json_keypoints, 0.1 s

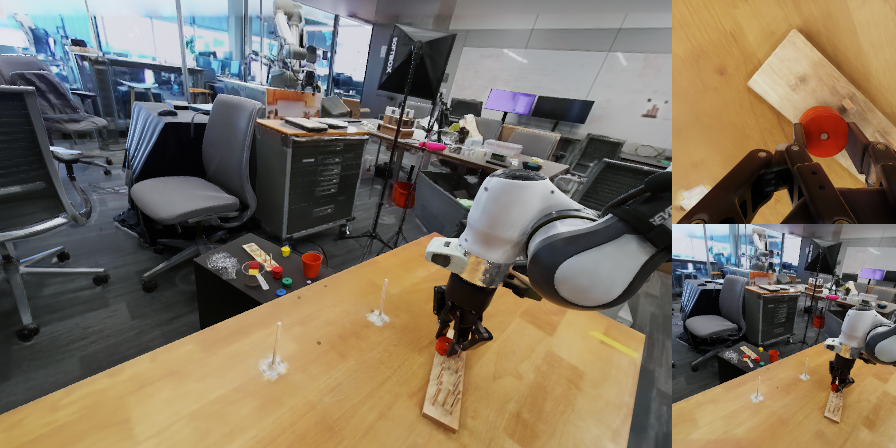R 599 21 36, 0 -1 -100, -92 38 -1, 36. Camera 447 486 466, 67 -59 -44, -61 -78 12
{"arm": {"points": [598.7, 22.3, 156.3, 625.0, 10.5, 36.4, 573.1, 31.9, 36.1]}}

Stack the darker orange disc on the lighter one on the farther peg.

{"arm": {"points": [598.6, 22.3, 155.8, 608.2, 17.4, 35.9, 589.7, 25.0, 35.8]}}
